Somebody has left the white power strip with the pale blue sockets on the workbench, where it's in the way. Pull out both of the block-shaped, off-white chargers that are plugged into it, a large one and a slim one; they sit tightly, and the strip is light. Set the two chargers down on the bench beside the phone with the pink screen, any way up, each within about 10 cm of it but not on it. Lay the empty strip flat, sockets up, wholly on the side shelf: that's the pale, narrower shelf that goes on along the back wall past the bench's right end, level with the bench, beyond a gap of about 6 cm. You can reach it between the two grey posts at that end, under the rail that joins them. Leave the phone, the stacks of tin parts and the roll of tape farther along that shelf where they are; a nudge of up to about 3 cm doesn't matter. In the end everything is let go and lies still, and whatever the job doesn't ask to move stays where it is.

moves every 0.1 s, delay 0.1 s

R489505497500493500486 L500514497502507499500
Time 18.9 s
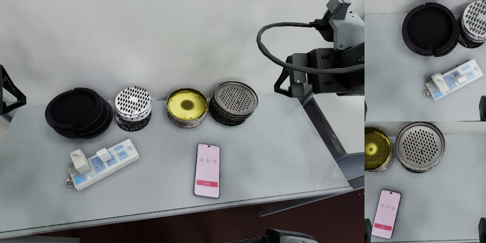C556 R561563316494587548600501510098 L425562300494587549599501511098

R479510494501485501486 L500527494503514498500
R470514492502479501493 L502536492505520497500
R464509491505475502500 L505530495510526498500
R462505492508473502500 L508526499514529498500
R462505493508473502500 L509526500515530498500
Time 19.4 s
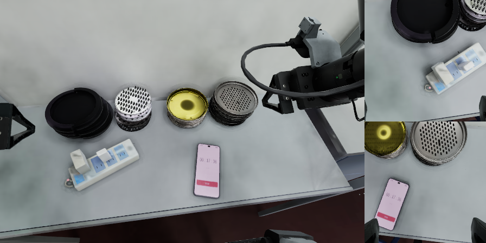C556 R554570313486589543596503526084 L423578295504588547600496499098

R462506494507473502500 L510526501515531498500
R462507494507472503500 L510527501515531498500
R462507494507472503500 L510527500515531498500
R462507492507472504500 L510528499514531497500
R461506492507472504500 L509529498514531497500
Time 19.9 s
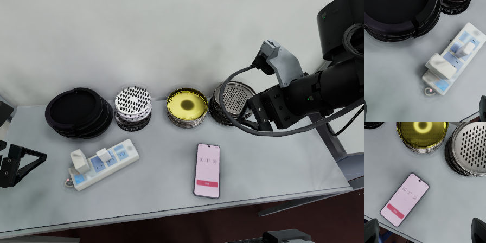C556 R541576309471588538583503555084 L423593291523583551595493469098

R462506492507473504500 L509532498513531496500
R462506492507473504500 L510533496513530495500
R462506491507473505500 L510532495513530495500
R464506492507474505500 L510529495513528495500
R467505493506476505500 L510525495512524496500
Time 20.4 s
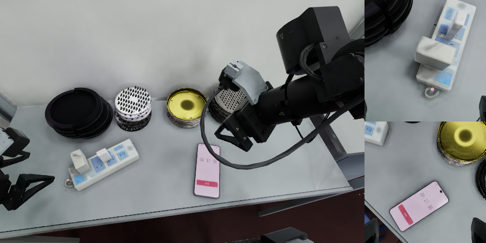C556 R526583305457586528559503581084 L423611288544577546577493437098

R472503494505480504500 L510519496511520496500
R480501496504485504500 L510509498509514496500
R482503497503488504500 L509506498508512495500
R484504497502489503500 L510505497506510494500
R483504496501489503500 L510507496505508493500
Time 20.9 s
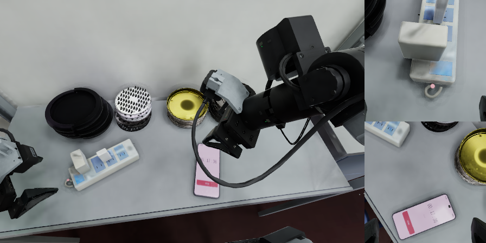C556 R520584304452584524546501589084 L423618287551575542564499423098

R484503497501489503500 L510506496504507492500
R486503497501490503500 L510504496504506492500
R487503496500491503500 L510503496503506492500
R487503496500491503500 L511502496503505492500
R487503496500491503500 L511502496503505492500
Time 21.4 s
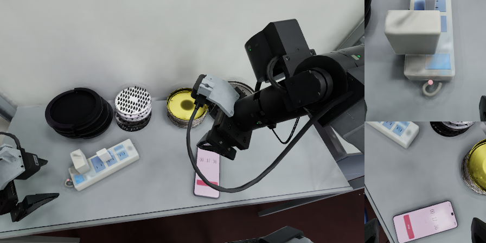C556 R517586303450584520537500593084 L423623286556573539556501417098

R489502496500493503500 L510499497502503492500
R491501497500495503500 L511497497501501492500
R493500497500496503500 L511495498501500492500
R493499497500496503500 L511494498501499492500
R494499497500496503500 L511494497500499492500
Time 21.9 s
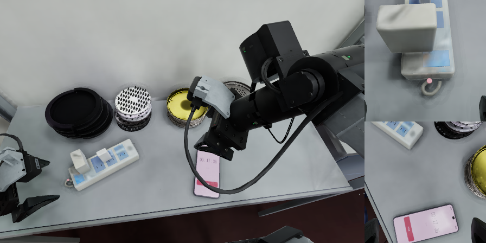C556 R516586303449584519535500594084 L423625286557573538554502416098

R494499497500496503500 L511494497500499492500
R495500497500497503500 L510494497500499492500
R496500498 L510495496499499493500
R498499499 L508497496498500495500
R499498500 L506498497498500497500
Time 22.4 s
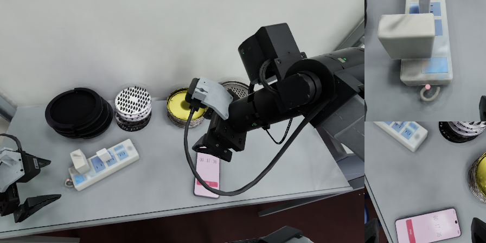C556 R514587302447583517532501595084 L424623286560569540555501416098

L503499498
hold
hold
hold
hold
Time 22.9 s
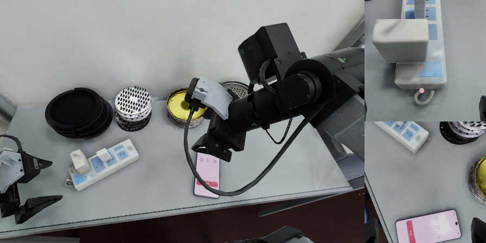C556 R514586302446582517531501595084 L426623286561568539555499416098

L506510505503500496500
L510517508505500492500
L510519510506500492500
L506517514509500495500
L504513517511500498500
L504513516511500498500
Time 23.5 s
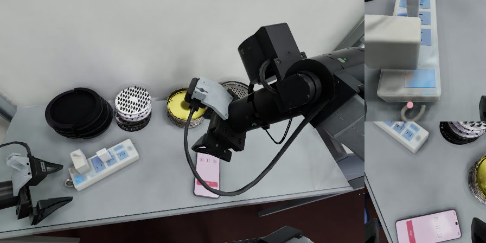C556 R514586302446582517531501595084 L430628286569560541555492417098

L502510514509501499500
L501509513508501500500
L500507512508501501500
L501508511507500501500
L502508510507500500500
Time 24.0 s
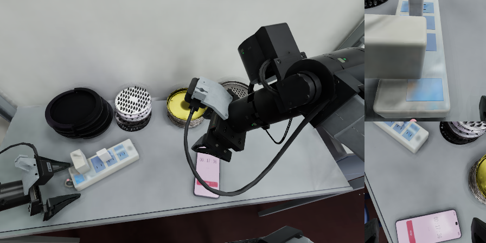C556 R514586302446582517531501595084 L433632289572553544555494417098

L502509510507500500500
L501507509506500501500
L499505508505501502500
L498503507504501503500
L497502506504501503500
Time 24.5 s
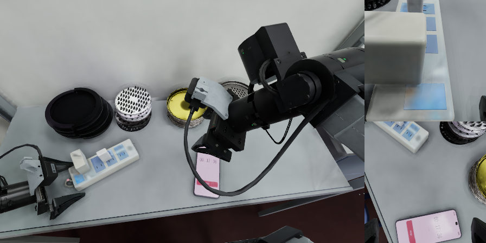C556 R514586302446582517531501595084 L434634290573550546555495417098

L497502506504500503500
L497502506504500503500
L498502505503500502500
L499501503
hold
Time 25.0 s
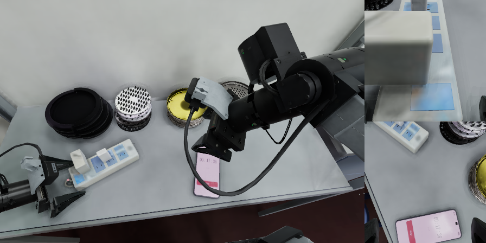C556 R514586302446582517531501595084 L434634291572551547555499417098

hold
hold
hold
hold
R489507499500495500500 L501500500499500499460
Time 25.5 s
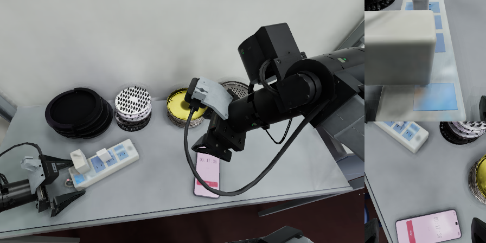C556 R514586302446582517531501595084 L434634291572551547555500417098

R477514498500489501500 L502500501499501499460
R468522497500484502500 L502500502499501500460
R464530498499482502500 L502500501499500500460
R463534497498481502500 L507500501499502500460
R461532497498481503500 L513500499499503500460
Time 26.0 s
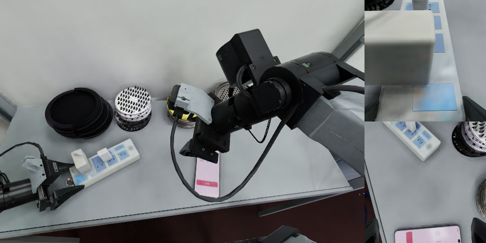C556 R505591301444582510518500598084 L434634292572550547555500416067

R461530496499480504500 L527499498499505500490
R462530495499480504500 L538499496499507500490
R473523495498485503500 L530499495498506501490
R473524495498485503500 L528499497498506502490
R471524494498484503500 L529498499499505502490
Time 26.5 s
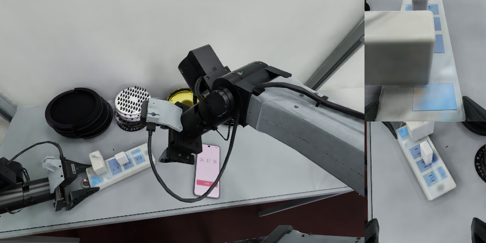C556 R493599301441581498497500600084 L446634291577549541547499412067

R475521495498486503500 L524498499499504502490
R475519495499487503500 L524498498499504502490
R476513497500487504500 L520497502500502502490
R474513497500487504500 L522497502500503502490
R478511498499489504500 L517497502
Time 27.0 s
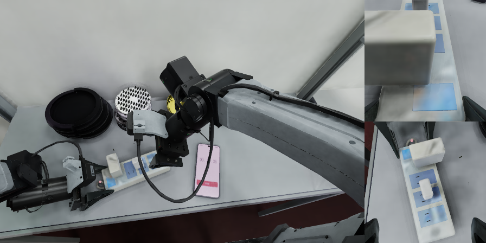C556 R484607299441580488481501598084 L459634289580550532538498408067

R482510497498490503500 L510498504500500501490
R483509497498491503500 L507498505
R483509496498491503500 L506498504501500502490
R485511495498492502500 L506499503
R487510495498493502500 L505499503501501502490
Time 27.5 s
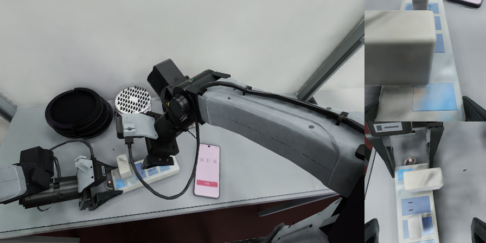C556 R479610299441579483473500596084 L463634289581550530536497407067

R487509496498493502500 L504499502
R487509496498493502500 L504499502
R488509496497493502500 L504500502
R491508496497495502500 L503500502
R493506496497496501500
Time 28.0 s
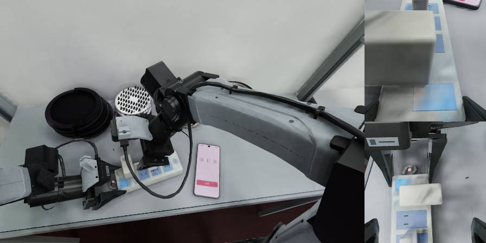C556 R476611299441578481469499595084 L465634289582549530535498406067

R495505495497496501500
R495506495497497501500
R496507495497497501500
R496507495497497501500 L498500501
R497506495497497500500 L498500501
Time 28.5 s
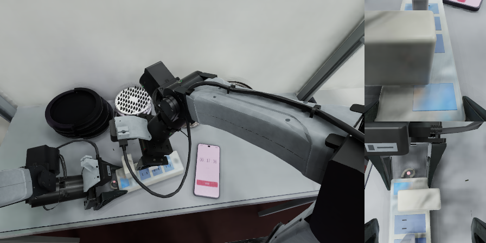C556 R475611299440578480468499595084 L466634289582549530536497407067

R498504497 L498500502
R499501498 L498500502
L498500501
L498500501
L498501501
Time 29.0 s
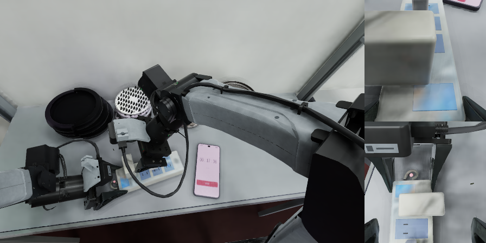C556 R475613298441577477465501594084 L466634289581550530536498407067

L498501501
L498501501
L498501501
L498501501
hold
R497511497
R493520495
R492527493
R494531494
R496527497
R496522500500503499500
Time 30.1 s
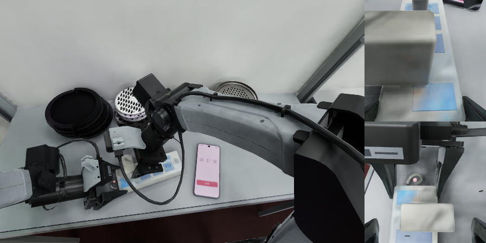C556 R472618296441577475462501593084 L466634289581550530536498407067

R496519501500503499500
R497519500499503499500
R498519499499503498500
R499519499499504498500
R498519499499504498500
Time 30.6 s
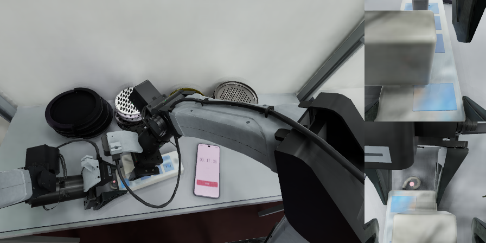C556 R469621295440576475462500592084 L466634289581550530536498407067

R500518499499504498500
R501516500499504498500
R503513501499503497500
R503512501499503497500
R504512501499503497500
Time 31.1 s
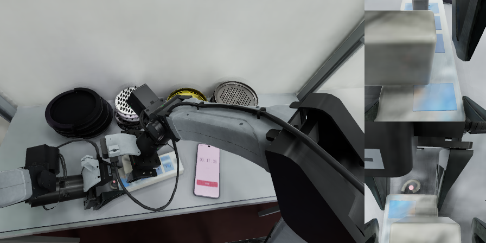C556 R468623295440576475462500592084 L466634289581551530535498406067

R504510501499503498500
R504509501500503498500
R503507501500503498500
R502504502
R500501502
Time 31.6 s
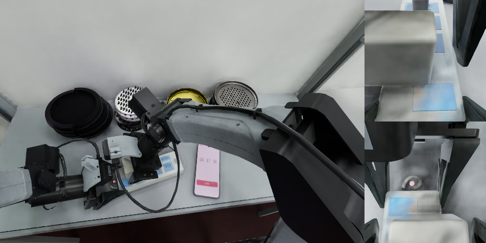C556 R469626295441577476464501593084 L466634289581551530535498406067

hold
hold
hold
hold
R501500499500499500460 L500503497498501501490
R501501499500499500460 L500508493497501502490
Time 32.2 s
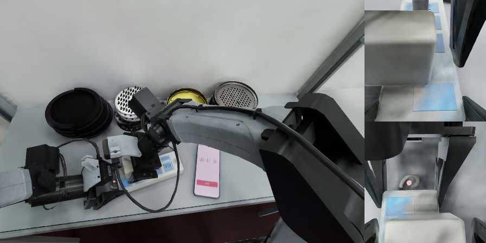C556 R469626295441577477465501594064 L466634289581551530535498406067

R501500499500499500460 L499511490495500503490
R501500498499499500460 L499514487493500504490
R501500498499499500460 L499518484491500505490
R501500498499499500460 L498521480490500506490
R499495500500499501490 L498525477488500507490
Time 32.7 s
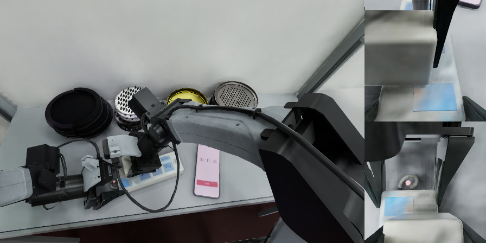C556 R469626295441577478465500594053 L466635289581550529535498406067

R496490501501499503490 L498529474486500508490
R495485503502499504490 L498529474486500508490
R494481504502499505490 L497528474486500508490
R493476506503499507490 L497528474486500508490
R491471507504499508490 L497528474486500508490
R490468507504499509490 L498529474486500508490
R489465507505499510490 L497528474486500508490
R488462508505499510490 L497528474486500508490
R487459509505499511490 L497529474486500508490
R487456510506499512490 L498528474486500509490
R486454510506499512490 L498528474486500509490
R486453511506499513490 L497529474486500509490
R486453511506499513490 L496529475486499509490
R486453511506499513490 L496529475486499509490
R486453510506499512490 L497529474486499509490
R486453510506499513490 L497529474486499509490
R486455510506499513490 L497529475486499509490
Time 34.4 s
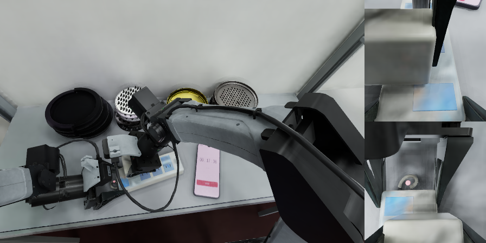C556 R469625295441578478465501594053 L466634289582550529535499406067

R486457510506499513490 L496528475485499509490
R491475505504499508490 L496528475486499509490
R501513498 L496529475486499509490
R507535496495501491490 L496529475486499509490
R507535496496501491490 L497529475486500509490
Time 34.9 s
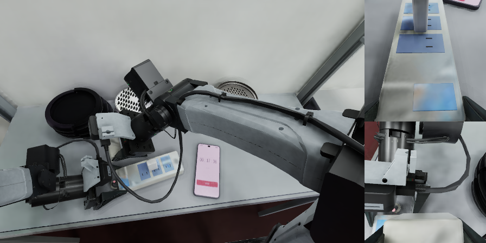C556 R463607299428567482465486593053 L466635289582550529535498406067

R507529497497501492490 L497529474486500509490
R505517499499501495490 L497529475486500509490
R502507501501501497490 L496529475486499509490
R501502501 L496528475486499509490
L496529475486499509490
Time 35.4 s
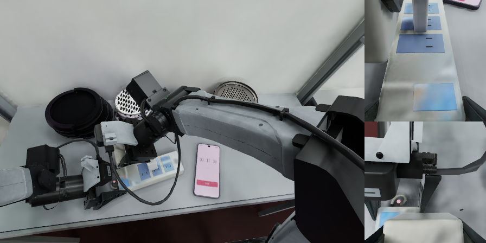C556 R465614298432571481465492593053 L466635289582550529535498406067

L497529474486500509490
L497528475486500509490
L497529475486500509490
L496529475486499509490
R507487501497500495490 L497524479488499508490
R514474502494500489490 L497519483490499506490
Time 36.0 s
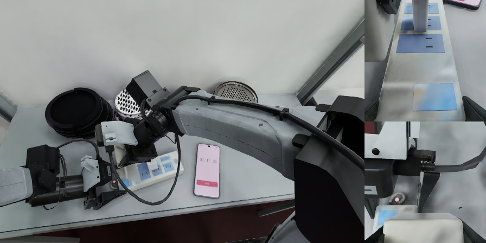C556 R465614299433571481465492593053 L466635289582550529535498406067

R513472503495499490490 L498519484491500506490
R526478499496502492490 L498515487492499505490
R542493491495505493490 L499511490494500504490
R548496488495507493490 L498509492495499503490
R549489487498508497490 L499506495497499502490
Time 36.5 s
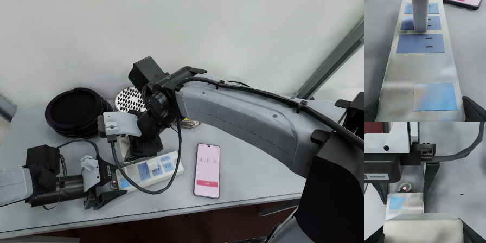C556 R474609299440577479469502595053 L466635289582550529535498406067

R546486487501508500490 L499502498499500501490
R545490487501508501490 L500499501500500500490
R545494489501509501490
R544496491502509501490
R544497490502509501490
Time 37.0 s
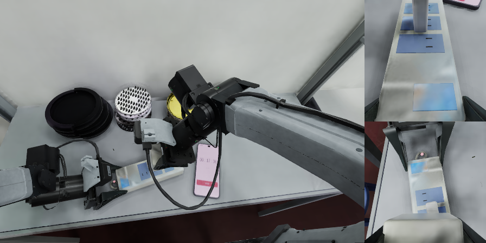C556 R490608295439578485480503598053 L466635289582550529535498406067

R543499492502510501490
R543502492502511501490
R542504493501512501490
R542505493501512501490
R541506494501512501490
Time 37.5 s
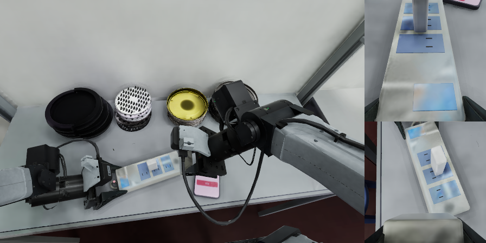C556 R508611293437578497498502600053 L466635289582550529535498406067

R540507493501512501490
R540508491500512502490
R540507490500511502490
R538507489500511502490
R535510488500509503490
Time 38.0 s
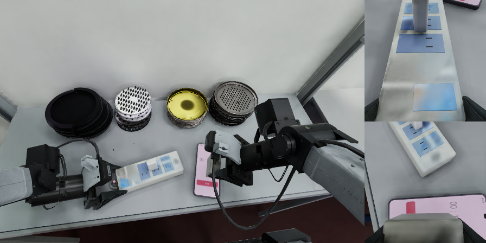C556 R529617294440579514523500597053 L465635289581550529535498406067

R532513487500507504490
R525512488500505504490
R517514489501500504490
R509516490500497504490
R506517491500496504490
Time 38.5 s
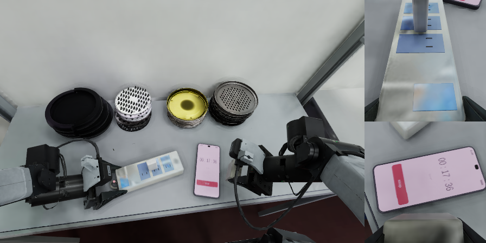C556 R541623292442579521533500594053 L465635289581550529535498406067

R503512495502497504490
R501508499503497504490
R499507500503498504490
R498507500503498504490
R497505500502499504490
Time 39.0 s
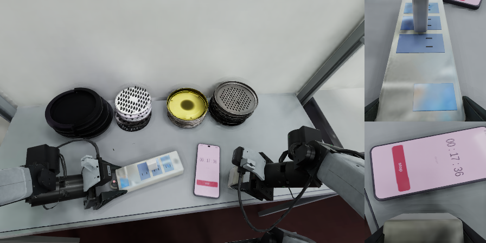C556 R544630290441579518531501595053 L465635289581550529535498406067

R497504500502499504490
R496504500502500504490
R496505499501500504490
R496504499501500504490
R496501500501500504490
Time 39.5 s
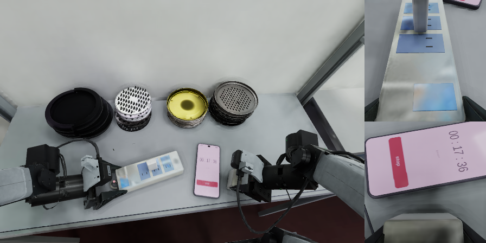C556 R544633290441579518530500595053 L465635289581550529535498406067

R496498499501500504490
R496497499501500504490
R496497498500500504490
R496497498500500504490
R496498498500500503490
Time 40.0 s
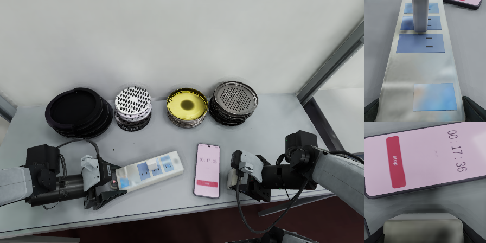C556 R544634290441578519530499595053 L465635289581550529535498406067

R496498497
R497499498
R498498499
hold
hold
